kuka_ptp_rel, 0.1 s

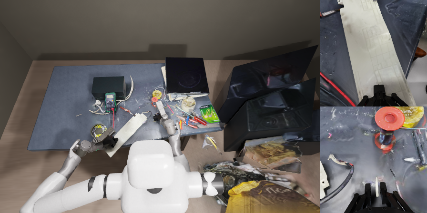R joints 7 -11 -15 -100 -23 62 20, 511 -21 18, 67 29 -68, 40 -92 0, 16. L joints 52 70 -25 -123 -42 23 -30, 325 248 30, 44 -56 -70, -79 -62 0, 0. Camera -86 -1 1211, 49 -3 -87, -3 -100 2

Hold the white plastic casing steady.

R: PTP_REL {A1 0.20, A2 1.15, A3 -0.76, A4 0.11, A5 2.41, A6 0.10, A7 -1.85}
R: GRIP(16.3)
